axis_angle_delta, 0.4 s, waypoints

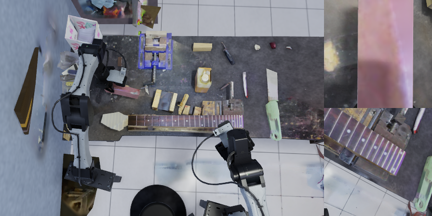R 279 -208 258, 56 5 -83, 63 -67 39, 72. L 394 320 90, -19 -36 -91, -97 -5 23, 29. Camera 57 -2 1333, 24 7 -97, 27 -96 0

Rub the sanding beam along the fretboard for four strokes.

right position: -0.4 8.1 -3.4; rotation: -0.33 -0.48 0.82 37.5
left position: -4.6 -8.7 5.0; rotation: -0.12 0.54 0.83 8.0; gripper: 0.0
